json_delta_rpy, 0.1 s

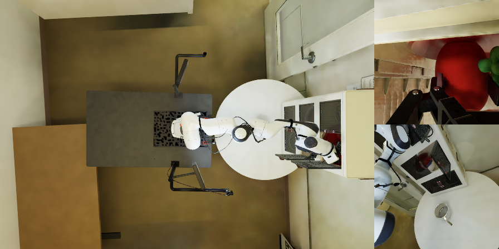R 970 -146 598, 85 -29 -44, 32 95 -1, 57. Camera -9 73 2016, -1 -2 -100, 100 1 -1

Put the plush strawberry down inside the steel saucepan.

{"arm": {"position": {"x": -0.3, "y": -0.5, "z": 0.4}, "grip": 0.63}}
